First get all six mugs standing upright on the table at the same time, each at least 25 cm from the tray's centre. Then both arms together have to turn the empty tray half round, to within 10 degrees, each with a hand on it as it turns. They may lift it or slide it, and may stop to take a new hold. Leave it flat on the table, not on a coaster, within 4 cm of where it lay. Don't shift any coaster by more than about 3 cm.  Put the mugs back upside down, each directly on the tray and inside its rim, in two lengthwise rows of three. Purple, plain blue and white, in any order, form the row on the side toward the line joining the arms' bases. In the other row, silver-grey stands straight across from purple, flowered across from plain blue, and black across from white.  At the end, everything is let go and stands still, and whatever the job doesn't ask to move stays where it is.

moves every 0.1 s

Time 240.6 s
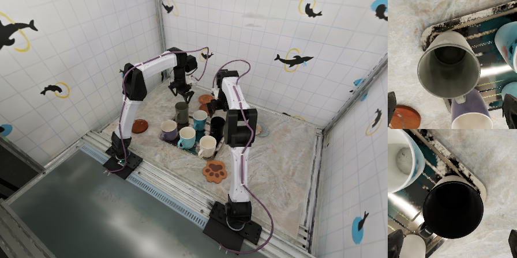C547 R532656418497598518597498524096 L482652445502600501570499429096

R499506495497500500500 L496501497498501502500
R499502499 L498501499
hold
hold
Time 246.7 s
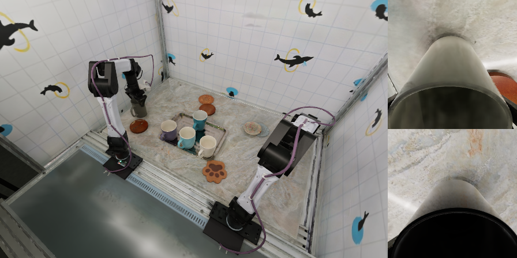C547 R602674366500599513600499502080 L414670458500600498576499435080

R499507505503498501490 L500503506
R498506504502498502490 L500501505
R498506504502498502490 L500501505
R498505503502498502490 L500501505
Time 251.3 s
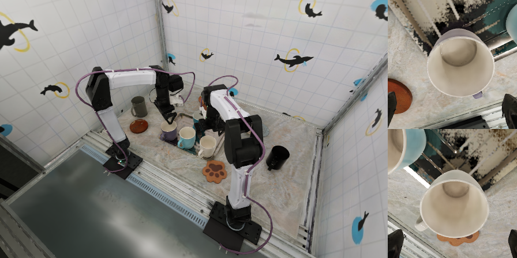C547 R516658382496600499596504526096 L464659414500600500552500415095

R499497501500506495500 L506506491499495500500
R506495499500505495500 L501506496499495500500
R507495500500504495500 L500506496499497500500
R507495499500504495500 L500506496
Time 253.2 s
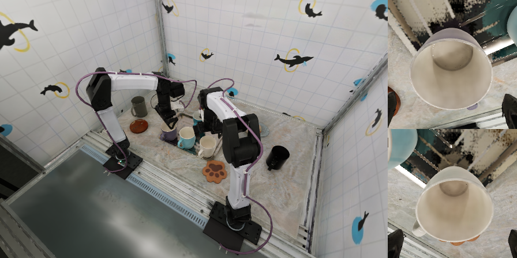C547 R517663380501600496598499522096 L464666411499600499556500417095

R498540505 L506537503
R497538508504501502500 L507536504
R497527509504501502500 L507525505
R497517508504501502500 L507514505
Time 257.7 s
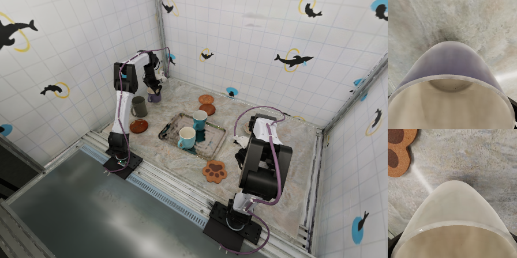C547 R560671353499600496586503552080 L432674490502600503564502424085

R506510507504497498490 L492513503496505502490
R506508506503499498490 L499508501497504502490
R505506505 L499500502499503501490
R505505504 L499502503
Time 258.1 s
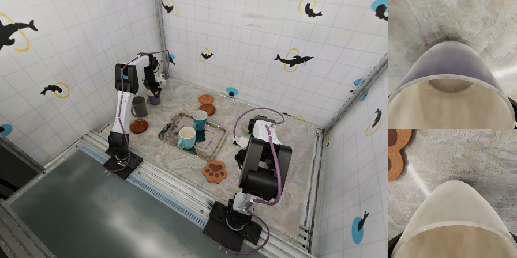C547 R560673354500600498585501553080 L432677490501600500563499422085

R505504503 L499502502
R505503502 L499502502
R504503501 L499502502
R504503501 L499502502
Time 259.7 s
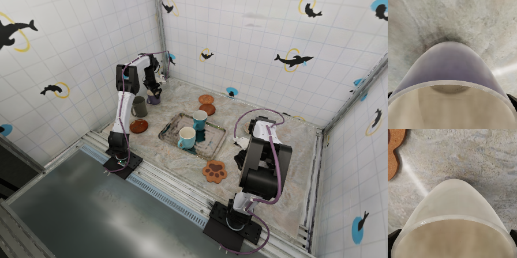C547 R561674355500600499585500553095 L432679491501600498561498421095

L500497501
L500494500
L500494500
R499485500 L500481501504500499500
R499470500 L500468501507500499500
R498453503 L500452500510500498500
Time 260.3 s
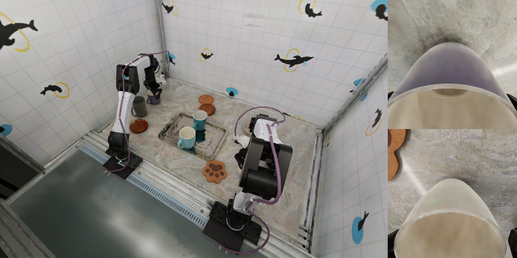C547 R562670356501600500585499553096 L432678491501600499561499421095

R495443502500500500500 L501436499514500497500
R481454514501503500500 L505435482513502497500
R467469525502505500500 L508444464510505497500
R455487538503507501500 L513462447505508498500
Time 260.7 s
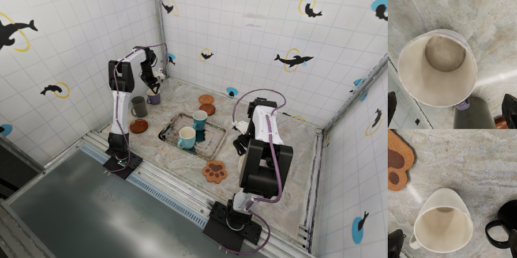C547 R557656365503600507584493554096 L432663483503600507559504420095

R454497546504511502500 L518475442503510499500
R457500553506514502500 L519483441502510499500
R459497561510516502500 L518485441502510499500
R459495567513516503500 L517484441502509499500
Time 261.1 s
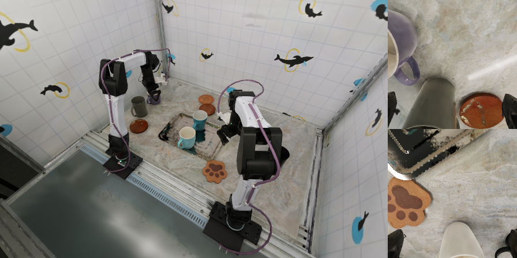C547 R543657377502600508586494550096 L438661464502600503551502414095

R458495569514515504500 L516484441502509499500
R458496569514515505500 L516485439502509499500
R457496569514514505500 L515487437501508499500
R456496569513514506500 L514488437500507500500
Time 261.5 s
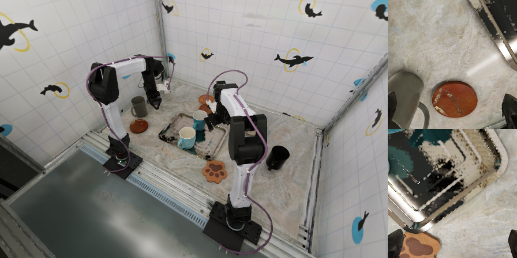C547 R528658400499598520591493540096 L444658442502600502536501407095

R455495570513513508500 L513488436500506500500
R455496569513512509500 L511490434499505501500
R456497566512512510500 L508491432497504502500
R461497555510510510500 L504492442497502503500
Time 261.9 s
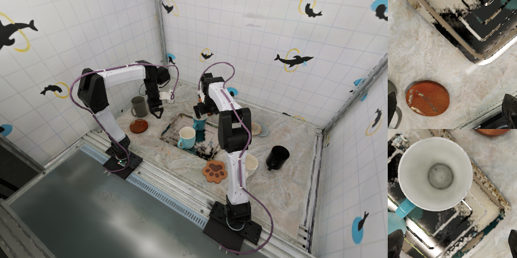C547 R515658421496595530595495531096 L452656422503600502524501403095

R466497545508509509500 L500493452497500503500
R478497526505506507500 L495495469497497503500
R486497513502505505500 L492496482498495502500
R491499503500503504500 L491496490499495502500
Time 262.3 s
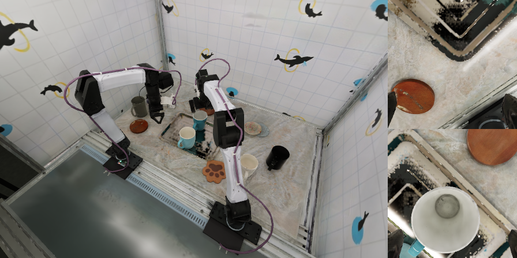C547 R510657429493593536596497526096 L453656414501600500522500402095

R492499502500502503500 L491496492499496501500
R492502501499501503500 L492496492499497501500
R492502501499501503500 L492496492499497501500
R492501500 L493496494
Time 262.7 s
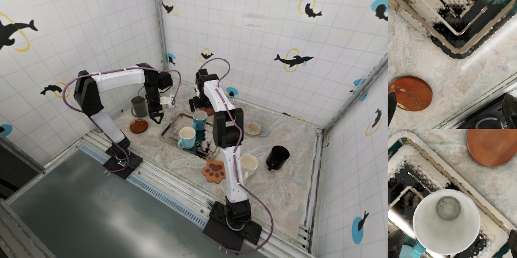C547 R509657430493593536597498524096 L452655413501600499525499403095

R494501499 L495498496
R496500499 L498499498
R498500500
hold
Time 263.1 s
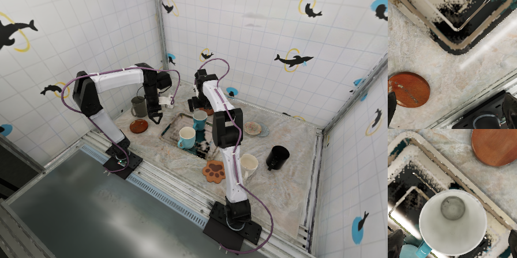C547 R508657430491593536597500524096 L451655412500600499526499403095

hold
hold
R499510502499500499500
R497520503497500499500
R497531503497500499500
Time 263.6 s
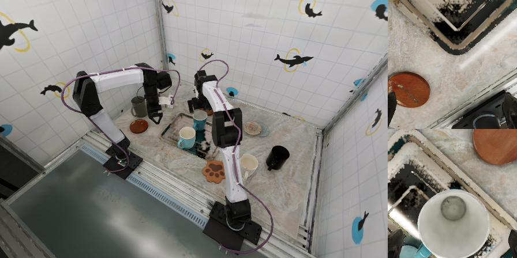C547 R508660430492594533597500524096 L451655412500600499526499403095

R498536503497500499500
R499535503
R499534505499500499500
R499525506
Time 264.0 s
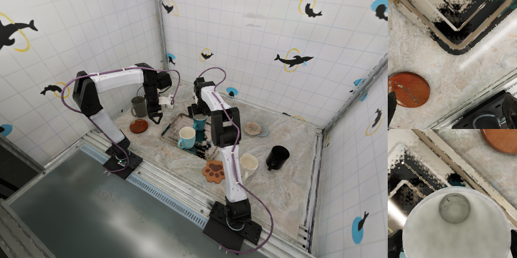C547 R507670429493595529597500525096 L451655412500600499526499403095

R499514506
R499507504
R500505503
R500505502
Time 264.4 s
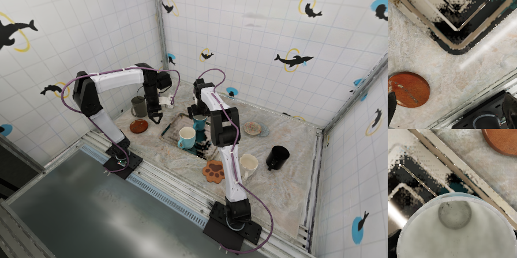C547 R507672430492595529597500525096 L451655412500600499526499403095

R500506501
R500504501
hold
R501497502
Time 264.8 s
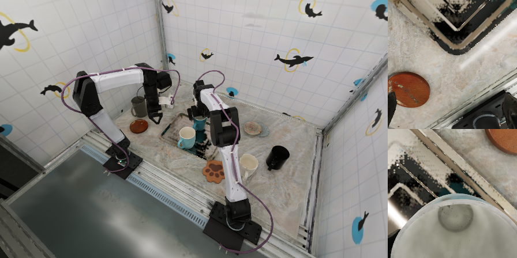C547 R507674430492595529597500525096 L451655412500600499526499403095

R501497501
R501497500
R501497500
R501497500
R501497500
R501497500
R500497500
R500497500
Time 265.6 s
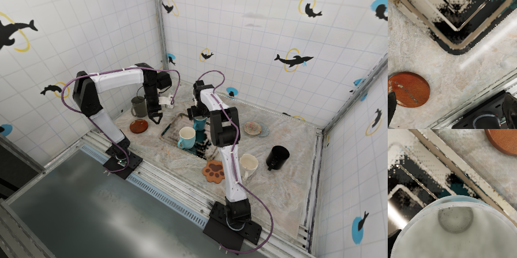C547 R507674430492595530597500525096 L451655412500600499526499403095

R500497500501500500471
R500497500501500500471
R500497500501500500485
R500497500501500500487
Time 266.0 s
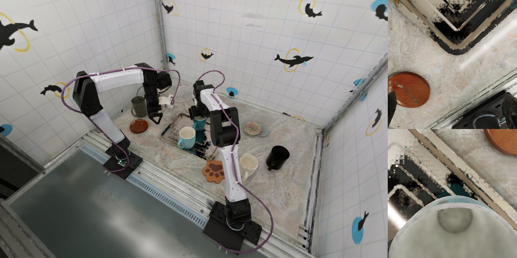C547 R507674430493595530597500525080 L451655412500600499526499403095

R500497500501500500487
R500497500501500500487
R500483499
R500468499502500501490
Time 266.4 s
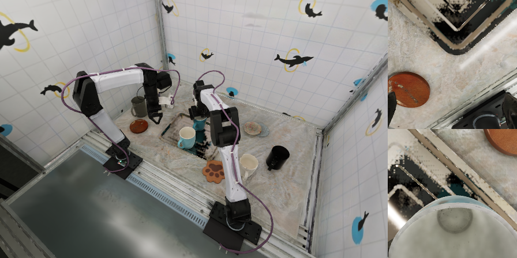C547 R507674430493595529597500525080 L451655412500600499526499403095

R513459491
R525452487504499501490
R545459477503498500490
R562468470502497499490
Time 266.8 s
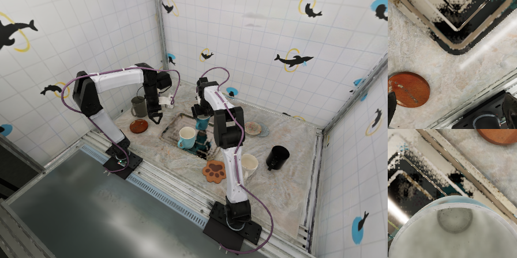C547 R514666423493596528597499525080 L451655412500600499526499403095

R571480469501496499490 L506497498
R570487473503495500490 L512495495
R563489477505493501490 L521492491
R559488478506491502490 L525491488
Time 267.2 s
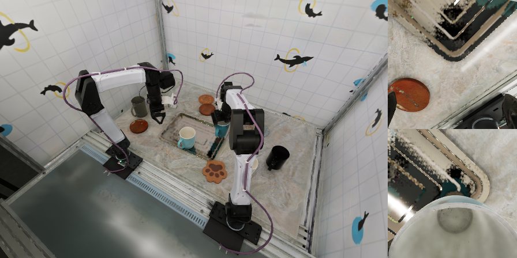C547 R539667410495597523597499523080 L457653411502600500523500403095

R558485479507490502490 L528492485499497501500
R559485479508490502490 L529493482498496502500
R559487477508490502490 L529496481498496503500
R559489476507490502490 L529498481498495503500
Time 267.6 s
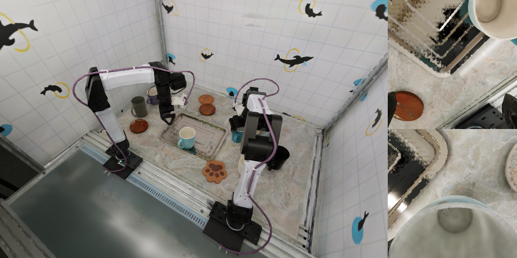C547 R560666401493597524597501525080 L469650406503600501521500402095

R555493477507490502490 L529502482498495503500
R552497478507490501490 L529504482498495503500
R532507486507490501490 L529507483499495503500
R515513495507490501490 L529509483499495503500
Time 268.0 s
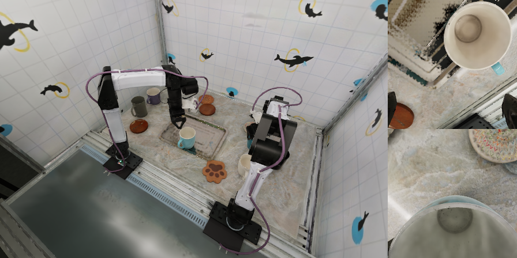C547 R577670391492597524596501527080 L481652401502600500522500402095

R502511504507491501490 L526511486499495503500
R497506510508493502490 L524511488499496502500
R499501513508495501490 L519510491499496501500
R500500511507496501490 L517509493500497500500
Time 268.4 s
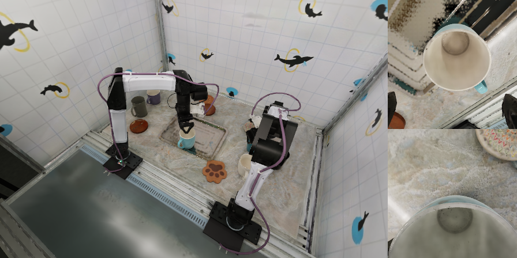C547 R577675391491596525595501531080 L488655397499600499523499403095

R499498509505497501490 L511506497500497499500
R499497507504497502490 L507504499
R498497506503497502490 L504502500
R498497506503497502490 L503502500
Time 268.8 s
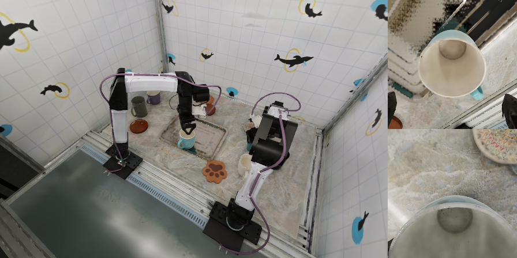C547 R578675392491596527595500531080 L490656396500600499524500403095

R498497506503497502490 L502502500
R498497505503498502490 L502502500
R499498504502498501490 L501502500
R500498503
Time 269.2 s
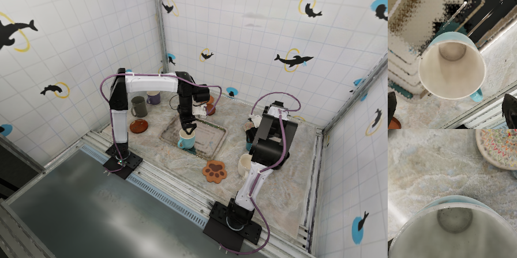C547 R577674393489595529594501533080 L491656396500600500525500403095

R501499502
R502499502
R502499502
R501499502
R501499502
R502499502
R502499502
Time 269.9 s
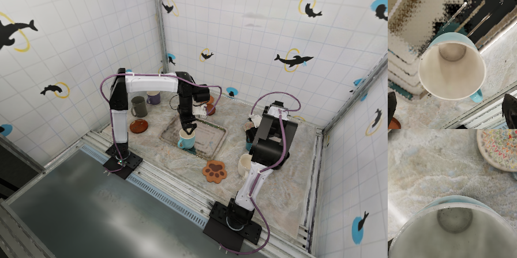C547 R577674393489595529594501534080 L491656396500600500525500403095

R501499502
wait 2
R501502499
R501502499
R500502499 L501511500
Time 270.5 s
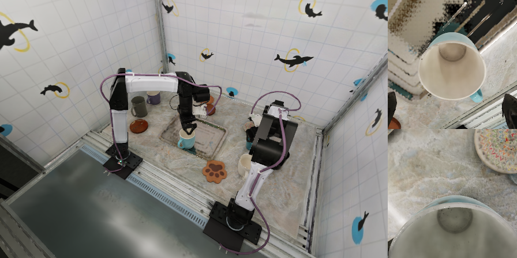C547 R577674393489595530594500534080 L491656396501600500525500403095

L502522499
L501534499
L500540499
L503539499
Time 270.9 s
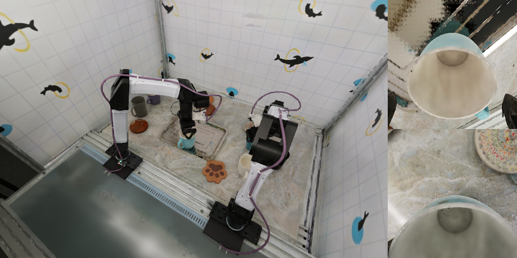C547 R577674393489595529594500534080 L490666396498600499525500403095

L505536500
L506523500
L505512500
L504504500
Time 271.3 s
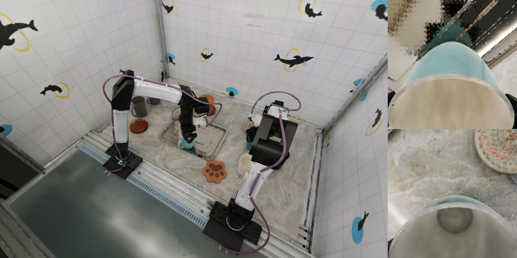C547 R577674393489595529594500534080 L491672396500600500525500403095

L501503499
L498503498
L497502499
L498501499
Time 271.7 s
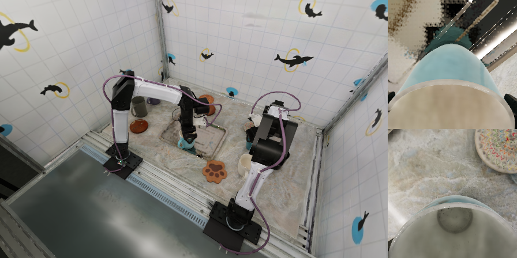C547 R577674393489595529594500534080 L491673396500600500525500403095

hold
hold
R500500499500500500517 L499499500500500500471
R500500499500500500517 L499499500500500500471
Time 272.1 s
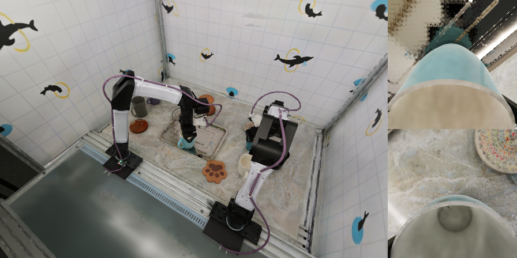C547 R577674393489595529594500534089 L491673396500600500525500403082

R500500499500500500512 L499499500500500501485
L499499500500500500485
L499499500500500500485
hold
R500491499 L499484500
R500482499 L499469500
R499470499 L491460512500498500490
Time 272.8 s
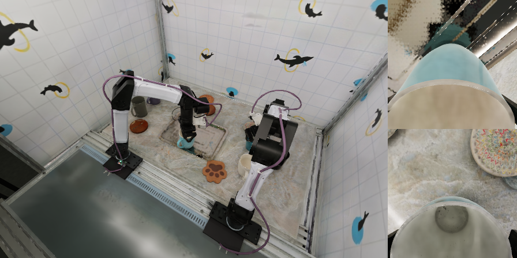C547 R577672395490595531594499534096 L491672396499600499525500403082

R498463497 L484454525500497499490
R495460492497500502500 L469465543500495499490
R494458490497500502500 L457473557500495499490
R488463494495499502500 L453479562501496498490
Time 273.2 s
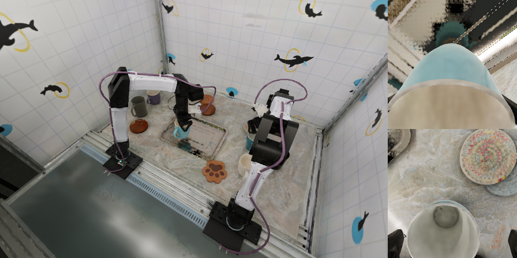C547 R579659398491594534594497534096 L483665410499600499535499406082

R481469497493497502500 L451486560501498499490
R473491504491495502490 L450490557500499500490
R465516511488493502490 L452491557501500499490
R463538513484492501488 L452491557501500499490
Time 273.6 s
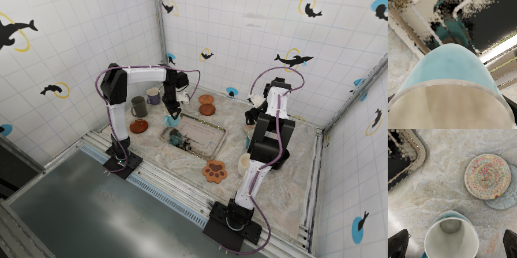C547 R571653404489594533591496541085 L467664430499600498544499410082

R467543516484493500493 L454491557501501499490
R471537518487494498490 L456492559501501499490
R473532519490494496493 L459492563501501499490
R473531520490494496490 L460496562501500500490
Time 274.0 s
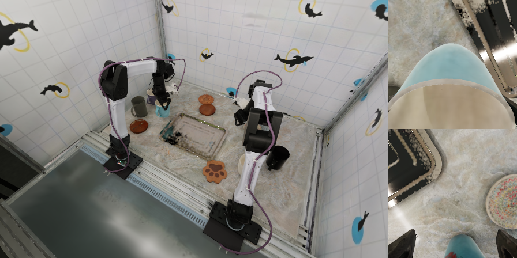C547 R561663413487596523586499551072 L452664449500600499550499413082

R473533520490494496493 L460499559501500500490
R474535521489494495490 L471509540
R474536517488494495494 L482518523500504500490
R478536512489494495493 L493518510501505500490
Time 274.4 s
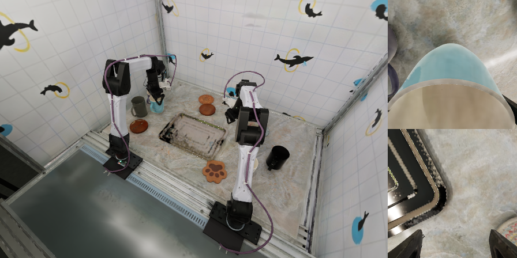C547 R551672424489597519581498559060 L442668461500600498553499415082

R481537506489495495500 L500517507501505500490
R490535496489498496500 L500513506501503500490
R497533491491500497500 L500510508502502499490
R501524488492501498500 L500506506502502499490
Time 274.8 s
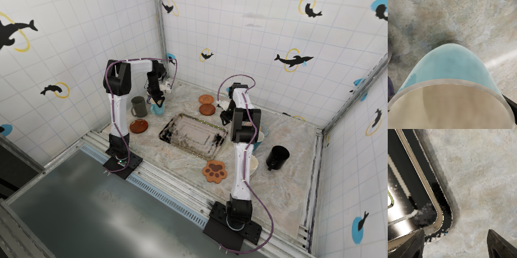C547 R547680427490598515578499562057 L442673461499600498552499414082

R502519489493501498500 L499503505
R502515490494501498500 L500500505
R502515490494501498500 L499500505
R502515490494501498500 L499500504
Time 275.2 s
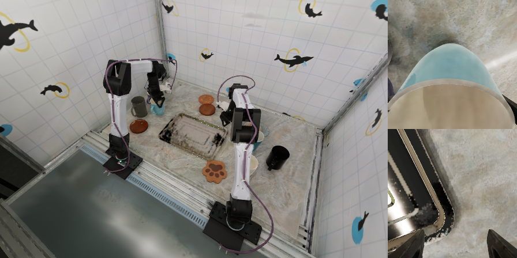C547 R547680426490599514578499562057 L443673462500600499551499414082

R502515490494501498500 L499500504
R502514491495501498500 L500500503
R501512493496501499500 L500500503
R500508496 L500500502
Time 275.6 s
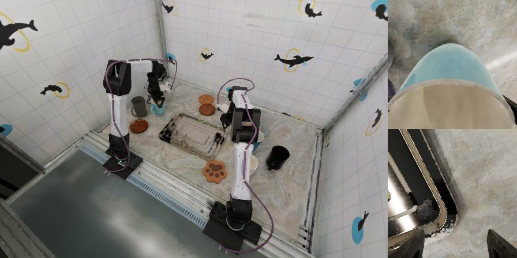C547 R548683424492599510579501562057 L443673462500600499550499413082

R499503499 L500499502
L500499502
L500498502
L500498502
L500498502
L500498502
L500498502
L500498502
L500498502
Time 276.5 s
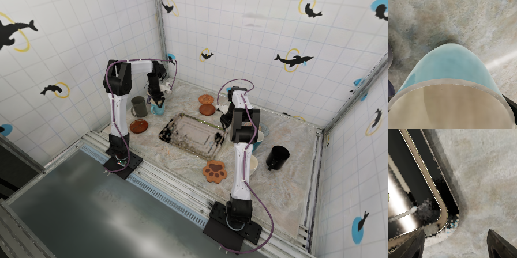C547 R547684424492599509579501561057 L443674462500600499549499413082

L500498501
hold
hold
hold
L500499500500500500515
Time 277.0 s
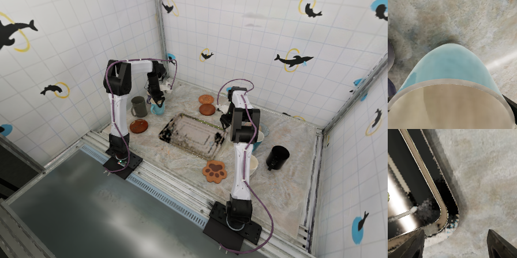C547 R547684424492599509579501561057 L443673462500600499549499413082

L500499500500500500515
L500500500500500500512
L499502497
L499503497
L498503497
L499487497
